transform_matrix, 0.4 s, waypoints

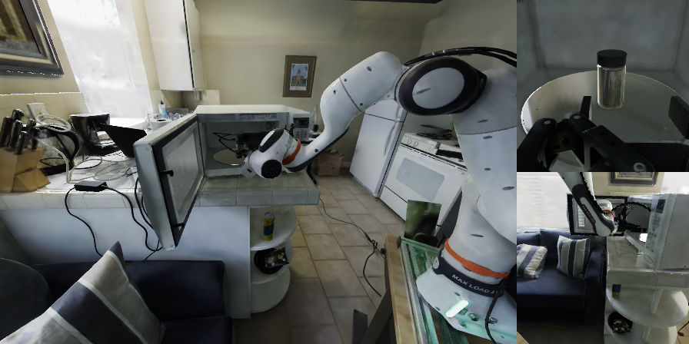R 798 -134 705, 71 -69 -13, -70 -72 -1, 74. Camera 323 587 982, 45 -79 -41, -86 -50 2
matrix: 0.087 -0.695 0.713 0.798 -0.098 -0.719 -0.688 -0.134 0.991 -0.010 -0.131 0.705; gripper: 0.074

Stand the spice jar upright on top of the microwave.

matrix: 0.103 -0.675 0.731 0.812 -0.095 -0.738 -0.668 -0.141 0.990 -0.001 -0.140 0.697
